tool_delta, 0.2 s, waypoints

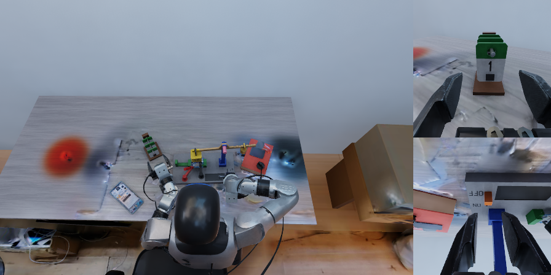R 81 976 354, -1 87 50, -100 0 -2, 26. L -249 961 433, -48 0 88, 88 0 48, 67. Camera 1049, -2 87 50, 100 2 0

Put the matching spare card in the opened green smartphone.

R501501500501500500501 L500501499500500500501
